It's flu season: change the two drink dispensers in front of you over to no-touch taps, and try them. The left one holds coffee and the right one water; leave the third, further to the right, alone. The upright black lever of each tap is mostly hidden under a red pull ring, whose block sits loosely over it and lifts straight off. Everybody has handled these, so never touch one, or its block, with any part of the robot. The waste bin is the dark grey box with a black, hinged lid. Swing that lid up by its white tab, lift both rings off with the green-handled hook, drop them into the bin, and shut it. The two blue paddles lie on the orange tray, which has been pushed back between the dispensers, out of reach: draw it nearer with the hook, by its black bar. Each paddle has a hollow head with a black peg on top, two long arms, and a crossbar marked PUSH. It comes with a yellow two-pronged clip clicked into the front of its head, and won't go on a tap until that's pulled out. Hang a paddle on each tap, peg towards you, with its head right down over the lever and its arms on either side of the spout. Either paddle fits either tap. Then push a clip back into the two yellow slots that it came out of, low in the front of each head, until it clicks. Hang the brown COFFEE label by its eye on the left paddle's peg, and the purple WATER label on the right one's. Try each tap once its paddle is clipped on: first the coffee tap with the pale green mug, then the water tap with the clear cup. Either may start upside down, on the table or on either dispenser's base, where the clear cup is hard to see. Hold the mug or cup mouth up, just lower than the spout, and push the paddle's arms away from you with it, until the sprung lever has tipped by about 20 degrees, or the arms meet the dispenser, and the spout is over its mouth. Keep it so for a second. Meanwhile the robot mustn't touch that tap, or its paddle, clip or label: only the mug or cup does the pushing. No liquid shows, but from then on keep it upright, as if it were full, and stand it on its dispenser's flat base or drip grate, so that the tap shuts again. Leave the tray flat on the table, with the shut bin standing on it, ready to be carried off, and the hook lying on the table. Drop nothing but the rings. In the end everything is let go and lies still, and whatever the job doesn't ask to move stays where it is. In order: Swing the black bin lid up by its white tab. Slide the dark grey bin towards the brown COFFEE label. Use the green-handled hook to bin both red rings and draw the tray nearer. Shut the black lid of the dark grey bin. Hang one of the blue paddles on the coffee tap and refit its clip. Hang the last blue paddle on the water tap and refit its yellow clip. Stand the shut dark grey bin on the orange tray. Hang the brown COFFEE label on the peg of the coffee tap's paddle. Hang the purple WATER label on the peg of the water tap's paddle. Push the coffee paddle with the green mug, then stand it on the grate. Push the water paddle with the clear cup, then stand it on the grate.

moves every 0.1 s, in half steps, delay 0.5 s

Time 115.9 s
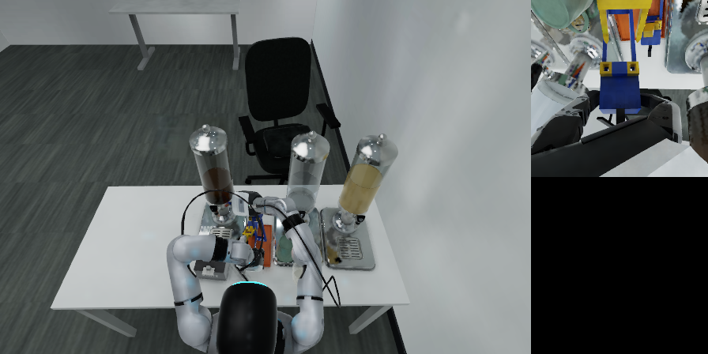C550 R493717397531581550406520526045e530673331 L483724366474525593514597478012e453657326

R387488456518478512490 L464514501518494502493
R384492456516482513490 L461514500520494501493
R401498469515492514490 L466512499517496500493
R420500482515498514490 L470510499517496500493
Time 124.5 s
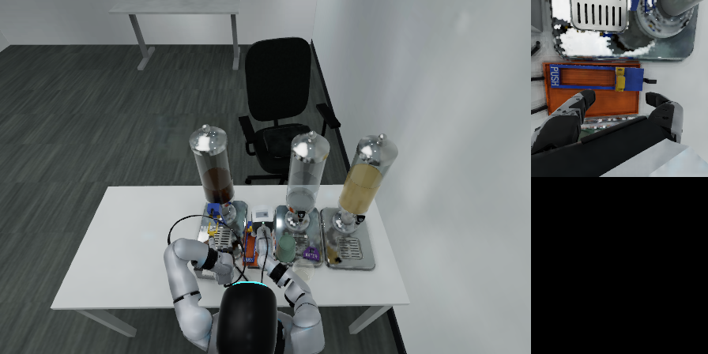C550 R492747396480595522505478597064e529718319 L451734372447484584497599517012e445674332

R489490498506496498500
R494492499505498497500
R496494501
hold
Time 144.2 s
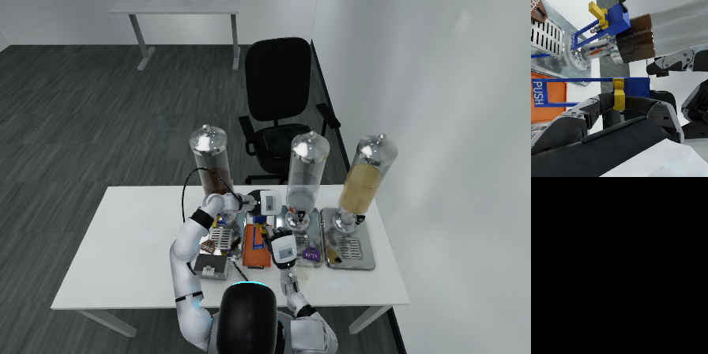C550 R501717374448524582507406533011e547729289 L501707384482596520596513523062e451666331

L492512506
L495510503
L497506502
L497502502
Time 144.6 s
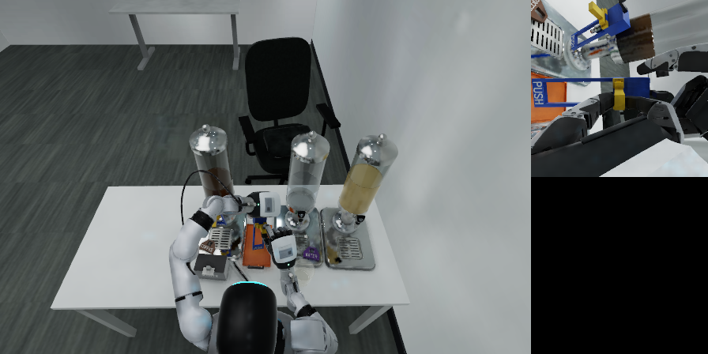C550 R501717374448524582507406533011e547729289 L500710385482596520596513523062e450668331

L497502502
L497502502
L497502502
hold
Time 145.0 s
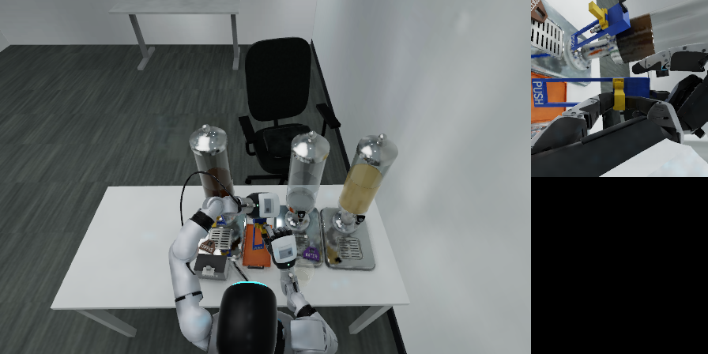C550 R501717374448524582507406533011e547729289 L500712385482596520596513523062e450668332

hold
hold
hold
hold
L500500500501500502460
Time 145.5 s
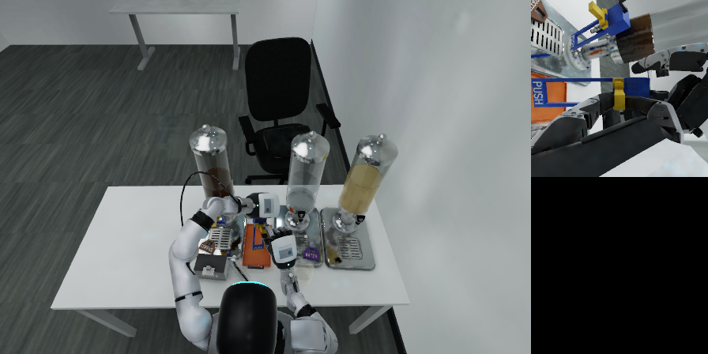C550 R501717374448524582507406533011e547729289 L500712386481596520596514523062e450668332

L500500500501500502460
L500500500501500502460
L500498500500500500461
L500498500500500500461
L500498500500500500461
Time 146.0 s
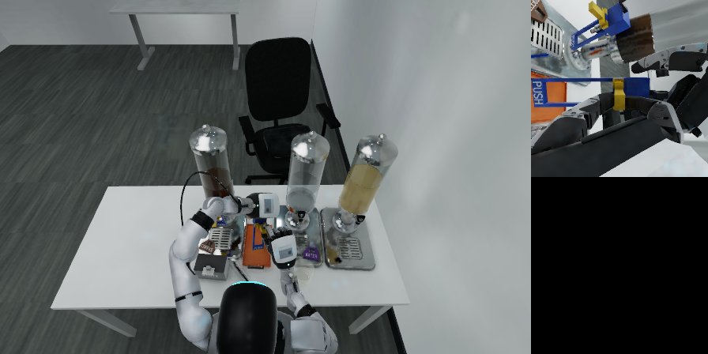C550 R501717374448524582507406533011e547729289 L500712386481596520596514523062e450668332

hold
R501498497
R502496489
R506494481
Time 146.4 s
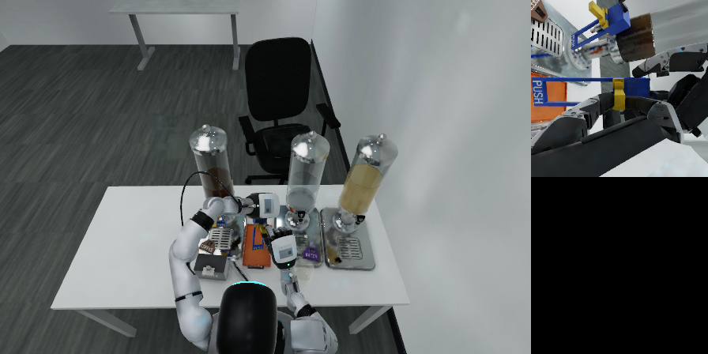C550 R501717374448524582507406533011e548729289 L500712386480596520596515523046e450668332

R509488467
R509482460 L493498507
R503480466 L489496512503494501490
R500478468507498500494 L483494521506490501490
R497478468507496500494 L477494526507488503490
R498480470507496500494 L479496522504490502490
R504496481 L506504491
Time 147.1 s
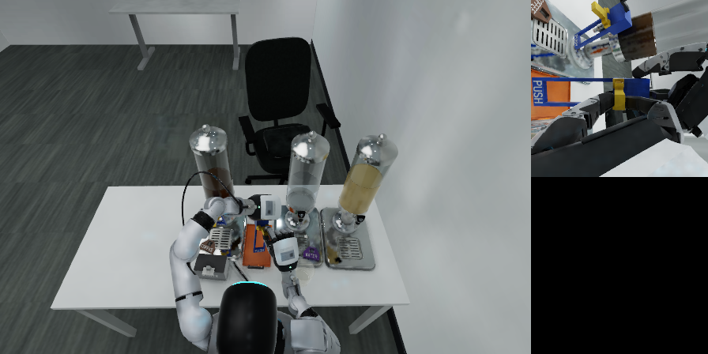C550 R503717371449526582508407535011e549729286 L502713383482597519597514519046e450668332

R506498484 L516506484496508501490
R506496484 L512502489
R503496491 L509500492
R503498491 L505500494
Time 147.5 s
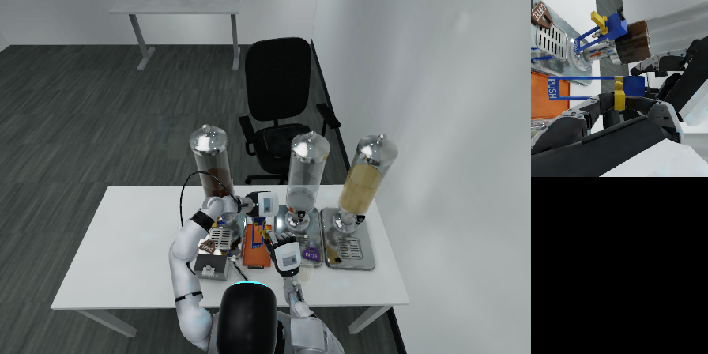C550 R504713365448524582508406532011e551728282 L498711387479596521595515526046e450668332

R502500489 L503500498
R502502492
R502502496
R500506500
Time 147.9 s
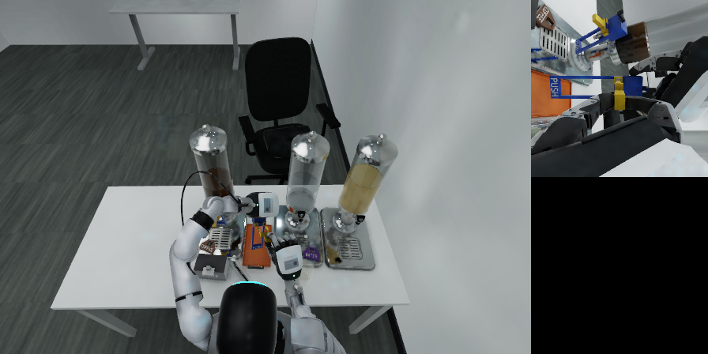C550 R505713363447524582508406532011e552727279 L499712387479596520596515524046e450668332

R500506500
R500506500
R500506500
R500506500
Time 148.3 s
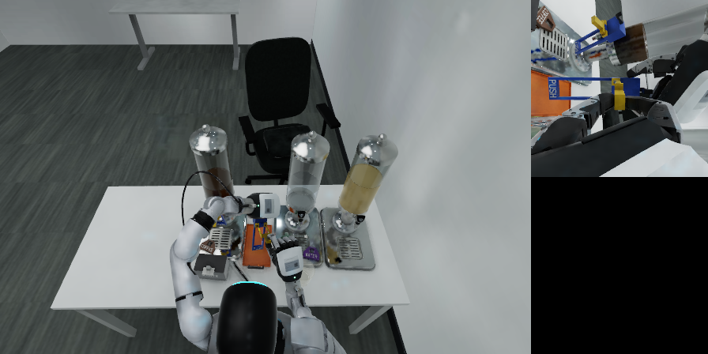C550 R505712361447523582508406532011e553727278 L500712386480596520596516523046e450668332

R500504500
hold
hold
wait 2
R488506504503494493494 L504502502
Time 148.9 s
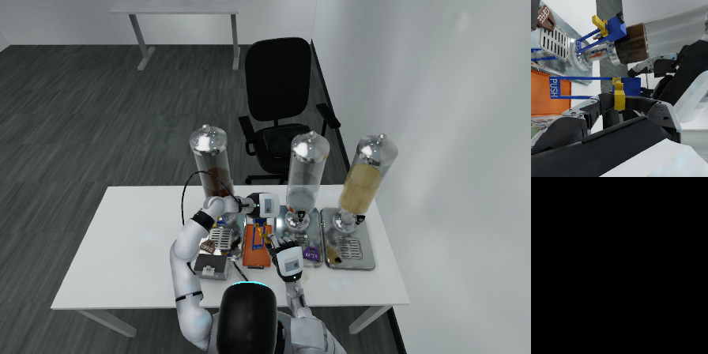C550 R505712361448523582508405532011e553727278 L499712386480596520596516524046e450668332

R478510508505490487494 L509502506504500502490
R453516513511478473494 L516500513508500504490
R433520515512468465494 L521498520513498508490
R410522504510458454494 L525490522516502506490
R401524493505454448494 L523480526518502502490
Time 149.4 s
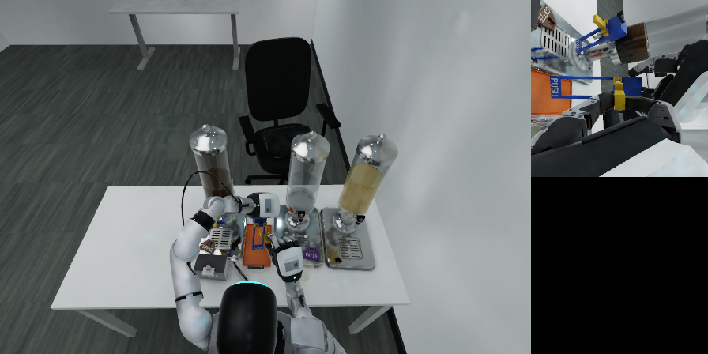C550 R505712361448524582507406532011e553727279 L500712386480596520596516524046e451668332

R399522470500452444494 L525472522518504497490
R402518456497452443494 L527470518517506496490
R412518437495454443494 L525466512515506494490
R417516426493454444494 L527462508514506493490
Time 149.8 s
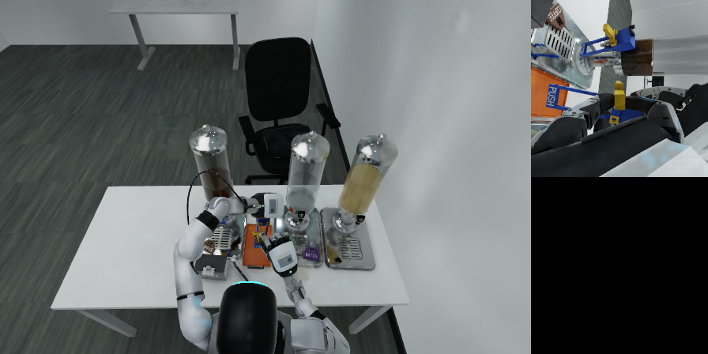C550 R499713363443526578491404526011e554726285 L503712387478595523596517523046e453668332

R438524417493456441494 L529460504513506491490
R450530413492458440494 L530462501510506490490
R474540413494460439494 L530462498509506492490
R487544414494462439494e490462548 L531464496506506491490
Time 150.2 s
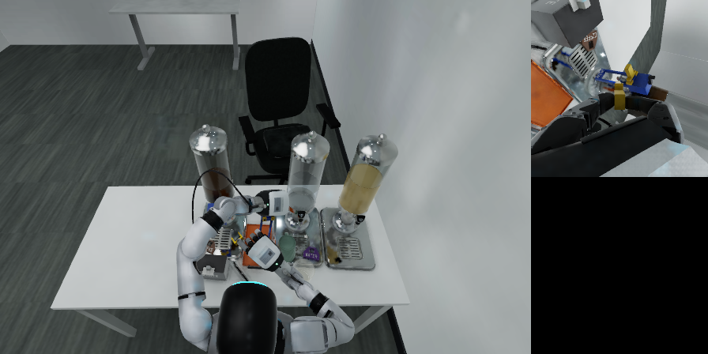C550 R480718359435549558449415515011e559720298 L507709390479592534597514522046e455667332

R510552423498464438494e490460546 L530464494506506491490
R521550432503466437494 L530464494505504489490
R541548447507466437494 L532466490505504489490
R552550459509468435494 L536468489505506489490
